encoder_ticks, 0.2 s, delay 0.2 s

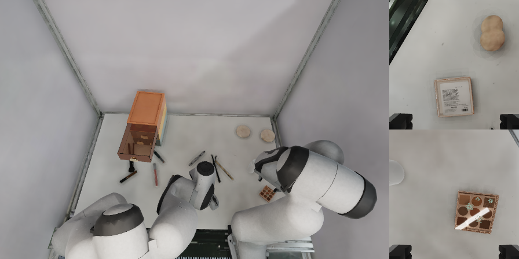R joints 5 -6 -35 -171 7 153 46, 238 -427 99, -13 21 -97, -61 -79 -9, 76. L joints 40 -35 -112 -143 -63 141 -98, 185 -98 109, -3 -3 -100, 86 52 -4, 77. Camera -165 -30 1181, 56 -2 -83, 0 -100 2
2100,1976,1645,101,2124,3790,2566,76,2502,1646,774,419,1336,3648,938,77

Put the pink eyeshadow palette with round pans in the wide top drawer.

2071,2201,1745,165,2423,3880,2393,78,2612,1524,625,493,1212,3663,922,78
